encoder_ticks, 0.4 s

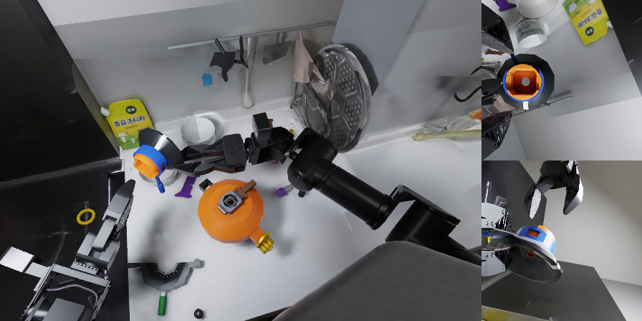R joints -49 -19 50 -73 -38 -6 52, 520 135 238, 4 100 1, 98 -4 17, 13. L joints -68 96 -103 -140 138 -30 -19, 467 232 262, 88 -47 0, -18 -34 93, 80. Camera 143 81 766, 54 -15 -83, -26 -97 0
1494,1828,2615,1217,1618,1982,2640,13,1276,3144,876,451,3618,1711,1834,80

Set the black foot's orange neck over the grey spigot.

1494,1828,2615,1217,1618,1982,2640,0,1242,3122,852,488,3559,1777,1797,79
